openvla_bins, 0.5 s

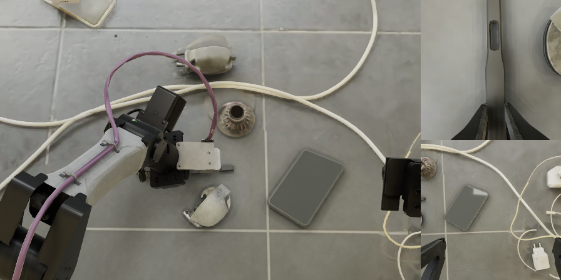R 288 47 654, 3 -17 99, 100 4 -2, 90. L -52 59 963, 33 29 90, 5 95 -32, 13. Camera 949, 0 -31 -95

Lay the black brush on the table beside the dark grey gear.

128 128 128 128 128 128 255 120 115 85 127 128 128 0
